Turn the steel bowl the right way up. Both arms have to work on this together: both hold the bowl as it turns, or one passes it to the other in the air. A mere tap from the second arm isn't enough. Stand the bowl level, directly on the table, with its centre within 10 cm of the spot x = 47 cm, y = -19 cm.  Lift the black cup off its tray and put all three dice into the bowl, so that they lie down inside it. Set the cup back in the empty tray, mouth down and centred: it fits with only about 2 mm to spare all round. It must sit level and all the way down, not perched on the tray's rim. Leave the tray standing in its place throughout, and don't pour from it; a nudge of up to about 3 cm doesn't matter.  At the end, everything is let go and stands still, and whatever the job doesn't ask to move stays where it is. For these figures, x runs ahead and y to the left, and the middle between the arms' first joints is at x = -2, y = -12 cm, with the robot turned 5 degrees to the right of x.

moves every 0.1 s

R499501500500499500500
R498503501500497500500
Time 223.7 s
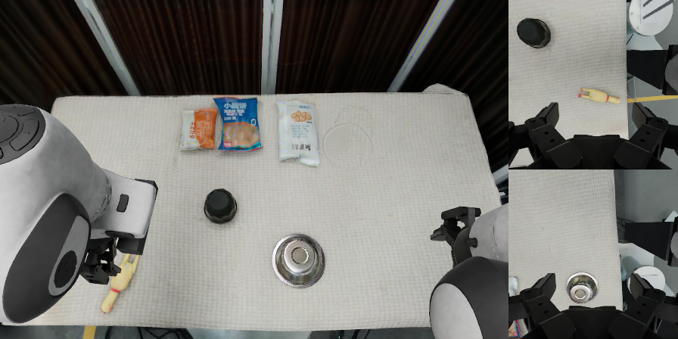C567 R567647272500600501489501401085e554563153 L443652283498600496489495401085e430562169

R494508502500493500500
R491512503500488500500
R487520505500483500500
R484527506499479500500
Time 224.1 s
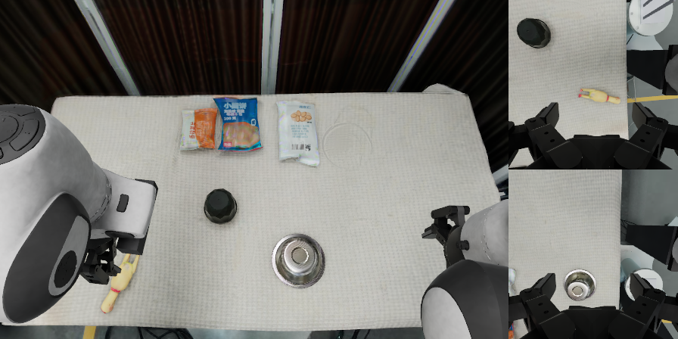C567 R565648273500600503500503400085e555563153 L443652283498600496489495401085e430562169

R482533507499475500500
R481536507498473500500
R481537507498472500500
R481537507498472499500
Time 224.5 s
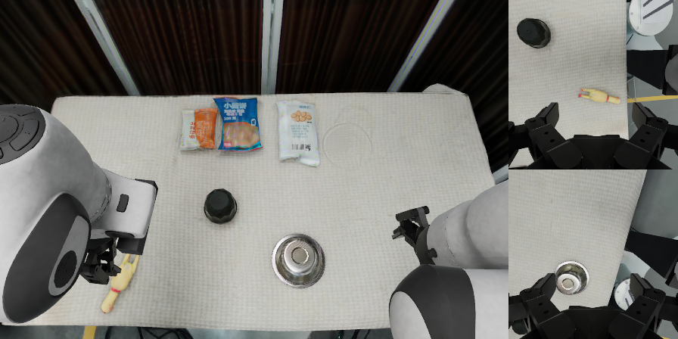C567 R558656275499600502526503404085e558561157 L443652283498600496489495401085e430562169

R482536508498472499500
R482536508499472499500
R483536508499471499500
R484536507499471499500
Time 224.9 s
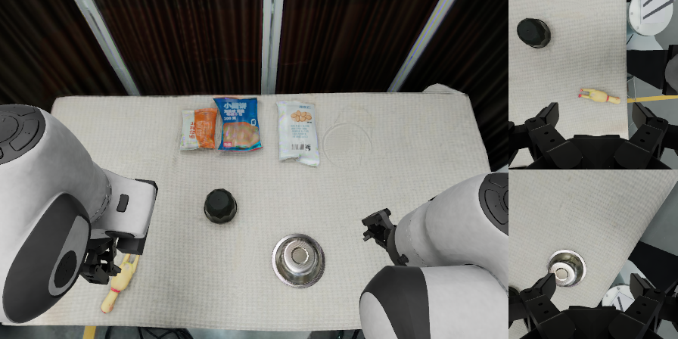C567 R552664278498600502552503415085e561559165 L443652283498600496489495401085e430562169

R484536507498471498500
R484536507498471498500
R484537507499471498500
R484537507499471498500
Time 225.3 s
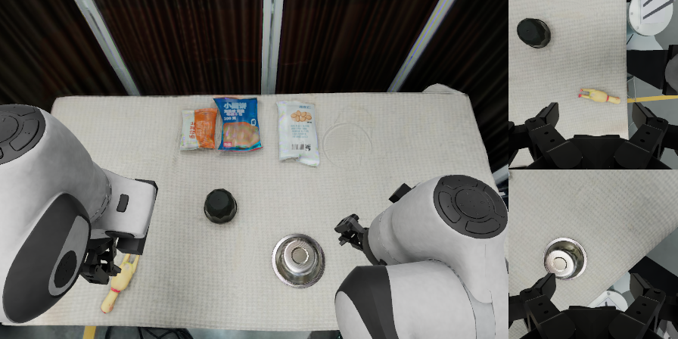C567 R545672280498600502574503433085e562556173 L443652283498600496489495401085e430562169

R484537507499471498500
R484537507499471497500
R484536507499471497500
R484536508499471497500
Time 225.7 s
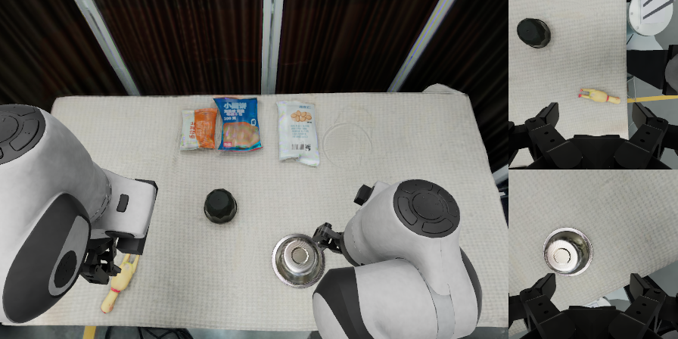C567 R539681282498600502590502456085e561555183 L443652283498600496489495401085e430562169

R484536508499471498500
R484535510499471498500
R484535511499471498500
R483535512499472498500
